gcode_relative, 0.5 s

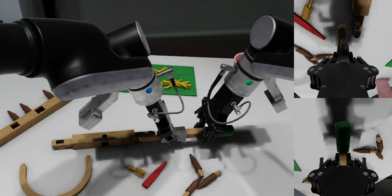R 521 -122 48, -4 37 -93, -99 -11 0, 16. L 513 -56 48, 5 -40 -91, 99 12 0, 23. Camera 89 35 577, 71 -6 -71, -3 -100 5

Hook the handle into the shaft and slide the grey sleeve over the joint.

T1 G91 G1 X15.7 Y-2.3 Z-16.2 A-1.8 B0.1 C0.1 S0.0
T2 G91 G1 X14.7 Y-3.0 Z-18.2 A-1.6 B-0.2 C-0.2 S19.0
